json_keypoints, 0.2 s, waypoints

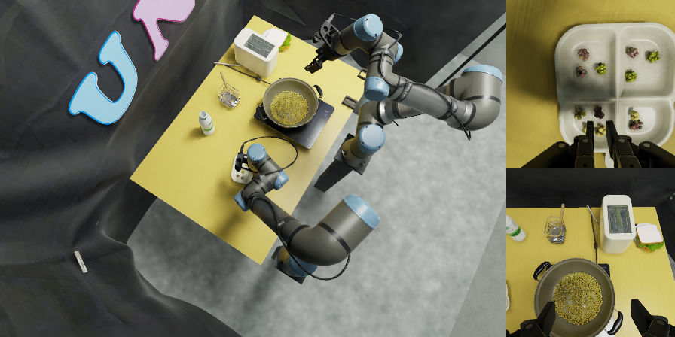R 379 -363 414, 47 0 -88, 1 -100 0, 87. L 363 63 50, 0 0 -100, 35 -94 0, 18. Camera 196 374 1440, 13 -22 -97, -85 -53 1
{"right": {"points": [322.2, -363.0, 519.5, 378.9, -309.5, 413.7, 379.5, -416.7, 414.1]}, "left": {"points": [363.2, 63.8, 169.9, 369.6, 45.6, 50.0, 356.5, 81.2, 49.9]}}

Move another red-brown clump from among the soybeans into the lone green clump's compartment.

{"left": {"points": [370.7, 67.1, 151.0, 377.1, 48.6, 31.1, 363.8, 84.7, 30.9]}}
